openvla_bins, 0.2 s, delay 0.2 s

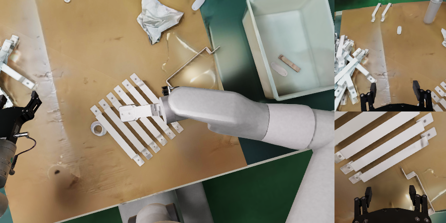R 1 -24 756, -12 -5 99, -22 -97 -7, 70. L -368 -31 589, -14 -76 64, 99 -14 5, 70. Camera 874, 4 -6 -100

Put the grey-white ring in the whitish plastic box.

108 135 130 127 127 118 253 128 128 128 128 128 128 255
